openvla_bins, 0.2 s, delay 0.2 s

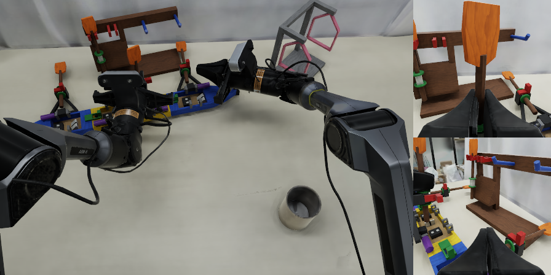R -10 -163 805, -93 -23 29, 35 -79 50, 0. L -153 -135 753, 0 -73 68, 100 2 2, 7. Camera 713, 2 -52 -85

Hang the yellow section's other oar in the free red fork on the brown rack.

128 128 128 128 128 128 0 128 125 130 128 128 128 0
